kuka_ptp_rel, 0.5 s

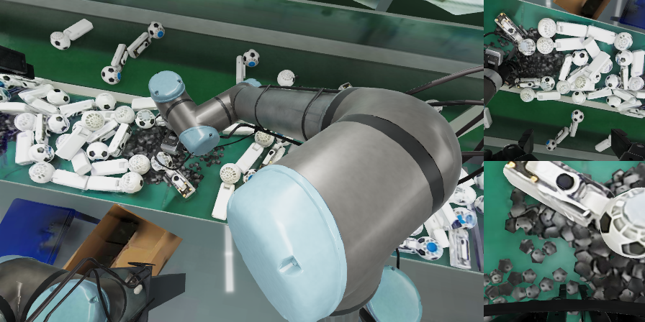R joints 123 -60 102 -132 -90 52, 437 133 13, 0 0 -100, 33 94 0, 16. L joints 72 -126 111 -102 -82 -17, 373 361 434, 48 0 -88, -1 100 -1, 88. Camera 69 -2 760, 39 -5 -92, -5 -100 3

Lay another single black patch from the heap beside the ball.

R: PTP_REL {A1 -0.01, A2 -0.52, A3 0.12, A4 0.47, A5 -0.09, A6 0.01}
R: GRIP(0.2)
